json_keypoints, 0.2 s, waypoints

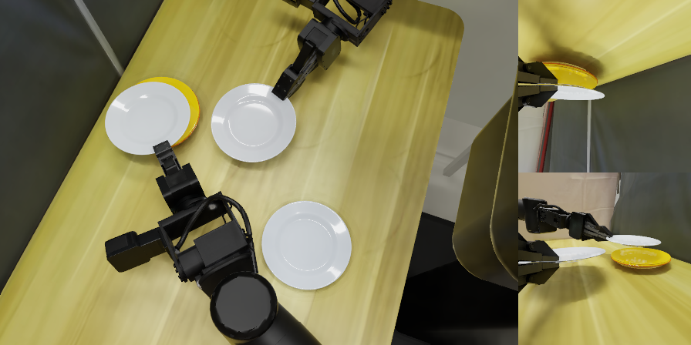R 281 -173 61, 35 87 -34, -12 -31 -94, 2. L 424 4 63, 70 -64 -32, 24 -21 95, 2. Camera 186 212 691, 12 -34 -93, -94 -34 0
{"right": {"points": [239.1, -277.4, 101.5, 282.8, -169.2, 71.5, 280.0, -176.1, 50.6]}, "left": {"points": [340.5, 80.8, 101.7, 426.8, 1.5, 73.9, 421.5, 6.3, 52.7]}}

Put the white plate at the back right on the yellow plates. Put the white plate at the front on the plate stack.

{"right": {"points": [239.2, -277.4, 101.6, 282.6, -169.5, 70.4, 280.1, -175.8, 51.6]}, "left": {"points": [344.8, 69.1, 104.0, 429.4, -11.6, 75.0, 424.7, -7.2, 56.1]}}
